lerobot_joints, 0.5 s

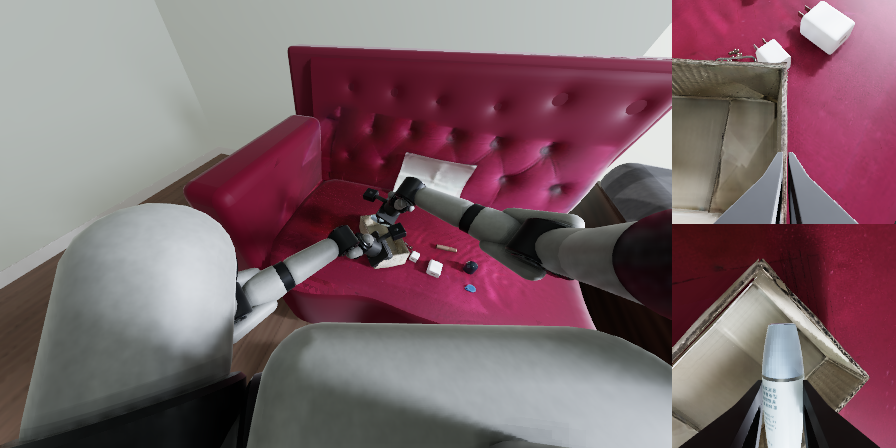R joints -40 23 -47 -79 7 53 -28, 615 -107 91, 36 17 -92, 81 -55 22, 25. L joints -16 23 -50 -106 1 41 -32, 455 -111 75, 17 -68 -71, -97 -24 0, 3. Torso joints 360. Base. Camera 65 62 634, 69 1 -72, 2 -100 0
{"right_j1.pos": -40.0, "right_j2.pos": 22.7, "right_j3.pos": -47.5, "right_j4.pos": -78.6, "right_j5.pos": 7.1, "right_j6.pos": 52.9, "right_j7.pos": -28.4, "right_grip.pos": 27, "left_j1.pos": -15.6, "left_j2.pos": 22.7, "left_j3.pos": -49.9, "left_j4.pos": -105.9, "left_j5.pos": 0.6, "left_j6.pos": 40.8, "left_j7.pos": -32.4, "left_grip.pos": 4, "t1.pos": 360.0, "forward.pos": 0.0, "left.pos": 0.0, "turn_left.pos": 0.0}

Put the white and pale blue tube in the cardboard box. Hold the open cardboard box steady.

{"right_j1.pos": -38.0, "right_j2.pos": 20.7, "right_j3.pos": -47.3, "right_j4.pos": -74.7, "right_j5.pos": 5.0, "right_j6.pos": 49.9, "right_j7.pos": -28.3, "right_grip.pos": 0, "left_j1.pos": -15.6, "left_j2.pos": 22.7, "left_j3.pos": -49.9, "left_j4.pos": -105.9, "left_j5.pos": 0.6, "left_j6.pos": 40.8, "left_j7.pos": -32.4, "left_grip.pos": 0, "t1.pos": 360.0, "forward.pos": 0.0, "left.pos": 0.0, "turn_left.pos": 0.0}
